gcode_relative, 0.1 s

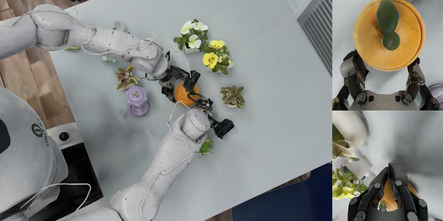R 619 -6 25, 51 36 -78, -77 -23 -60, 0. L 546 88 18, 33 -39 -86, -77 -64 -1, 87. Camera 348 -233 1191, 10 22 -97, 91 -41 0

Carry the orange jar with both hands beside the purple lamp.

T1 G91 G1 X-0.4 Y0.3 Z8.9 A-0.1 B-0.2 C0.3 S0.0
T2 G91 G1 X-0.6 Y0.0 Z9.0 A0.0 B0.0 C0.0 S85.5
